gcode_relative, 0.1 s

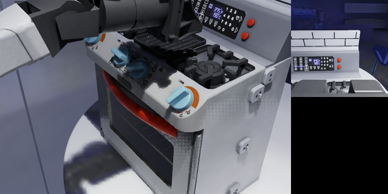R 563 -77 437, 98 -12 -13, -12 -99 -1, 8. Camera 147 -413 670, 54 60 -58, 74 -67 0

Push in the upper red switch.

G91 G1 X-11.3 Y2.4 Z-2.5 A0.2 B2.3 C0.3 S50.2
